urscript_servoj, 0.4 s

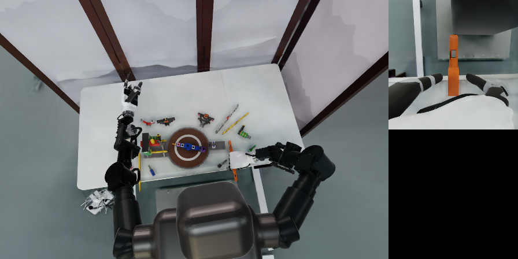R joints 75 -39 -39 81 -107 -30 30, 273 -187 28, -25 0 -97, -3 100 0, 32, tips -31 129 184, -36 176 192, -34 130 137, -57 133 135, -75 133 133. L joints -62 6 -39 -13 -14 -13 -12, 678 258 292, 57 -42 71, 79 52 -32, 92, tips 55 103 187, 57 208 184, 48 129 136, 70 130 131, 89 132 128. Camera 40 19 1244, 36 -2 -93, -8 -100 -2
servoj([1.3135, -0.6876, -0.6740, 1.4156, -1.8675, -0.5190, 0.5213]) # right
rq_move(167) # right
set_thumb([-0.031, 0.129, 0.184]) # right
set_index([-0.036, 0.176, 0.192]) # right
set_middle([-0.034, 0.130, 0.137]) # right
set_ring([-0.057, 0.133, 0.135]) # right
set_little([-0.075, 0.133, 0.133]) # right
servoj([-1.0844, 0.1107, -0.6868, -0.2264, -0.2445, -0.2312, -0.2144]) # left
rq_move(0) # left
set_thumb([0.055, 0.103, 0.187]) # left
set_index([0.057, 0.208, 0.184]) # left
set_middle([0.048, 0.129, 0.136]) # left
set_ring([0.070, 0.130, 0.131]) # left
set_little([0.089, 0.132, 0.128]) # left

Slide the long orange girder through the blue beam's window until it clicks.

servoj([1.2870, -0.6699, -0.6749, 1.3903, -1.8746, -0.5353, 0.5137]) # right
rq_move(173) # right
set_thumb([-0.030, 0.129, 0.184]) # right
set_index([-0.036, 0.175, 0.192]) # right
